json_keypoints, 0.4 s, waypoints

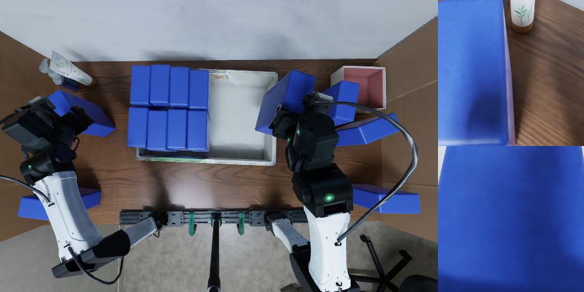R 413 -215 384, 76 -13 -63, -25 -96 -11, 67. L 420 482 287, 59 44 -68, 56 -83 -5, 93. Camera 289 -12 867, 6 0 -100, -1 -100 0
{"right": {"points": [321.1, -199.4, 460.0, 423.9, -173.0, 388.8, 401.8, -257.2, 379.6]}, "left": {"points": [349.6, 429.0, 369.2, 451.4, 434.9, 284.5, 388.4, 528.1, 290.3]}}

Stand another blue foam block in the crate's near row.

{"right": {"points": [374.2, -142.4, 407.8, 469.8, -103.0, 336.2, 461.8, -177.4, 324.5]}, "left": {"points": [355.7, 481.0, 346.2, 461.3, 489.7, 266.4, 394.2, 580.7, 267.7]}}
